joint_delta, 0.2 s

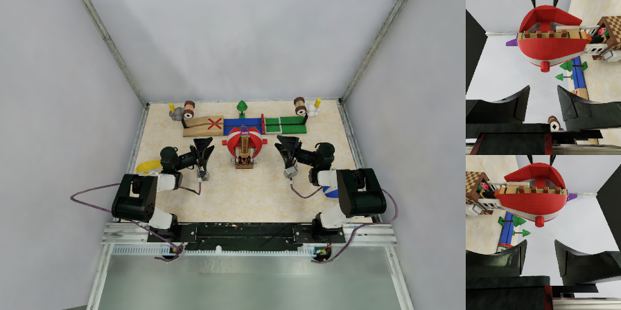R joints 2 88 24 65 -70 -91, 336 -146 198, 31 95 2, -2 -1 100, 61. L joints -7 86 23 63 62 91, 333 137 200, 37 -93 1, 1 0 -100, 62. Camera -156 12 972, 49 4 -87, 1 -100 -4

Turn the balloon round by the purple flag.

R498486486493504501501 L507482481489506503501
